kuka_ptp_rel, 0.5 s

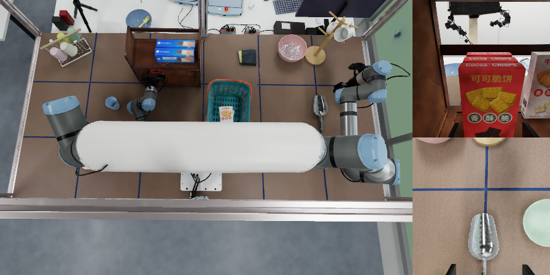R joints 96 -95 96 -95 141 -8, 445 -833 237, 2 13 -99, 0 -99 -13, 87. L joints -30 -113 -72 -156 -46 -61, 650 319 91, 93 -2 -36, -2 -100 0, 87. Camera -152 -17 1611, 22 -1 -98, 0 -100 1

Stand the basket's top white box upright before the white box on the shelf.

L: PTP_REL {A1 2.18, A2 5.77, A3 -31.05, A4 35.65, A5 -16.16, A6 -9.14}
L: GRIP(87.8)
